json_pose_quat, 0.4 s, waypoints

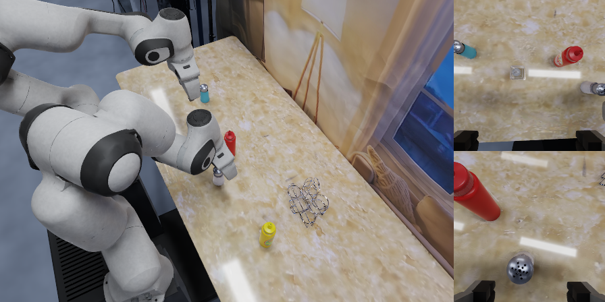R 346 -13 156, 19 3 -98, 16 -99 0, 58. L 338 221 312, 2 -1 -100, -1 -100 1, 78. Camera 117 -565 1082, 25 52 -82, 90 -44 -1
{"right": {"position": [0.346, -0.013, 0.156], "rotation": [0.006, -0.992, -0.080, -0.095], "gripper": 0.058}, "left": {"position": [0.338, 0.221, 0.312], "rotation": [0.006, 1.000, -0.005, 0.011], "gripper": 0.078}}

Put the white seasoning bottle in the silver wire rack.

{"right": {"position": [0.349, 0.004, 0.142], "rotation": [0.008, -0.991, -0.085, -0.101], "gripper": 0.059}}
